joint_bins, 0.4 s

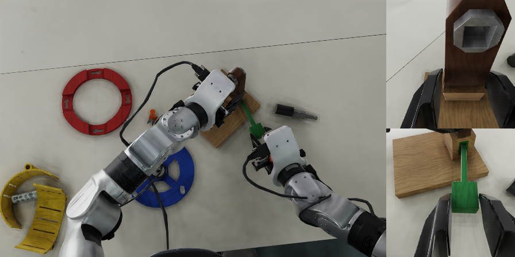R joints -27 -78 58 -26 71 -1 -22, 301 -145 39, 80 33 -50, 40 -92 2, 24. L joints -61 13 -44 23 -42 35 0, 390 -98 68, 59 -65 -48, -75 -66 -3, 39. Camera 87 -5 919, 26 -2 -97, -6 -100 0

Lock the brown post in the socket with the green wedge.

124 121 128 152 122 122 174 0 128 128 128 128 128 128 128 0
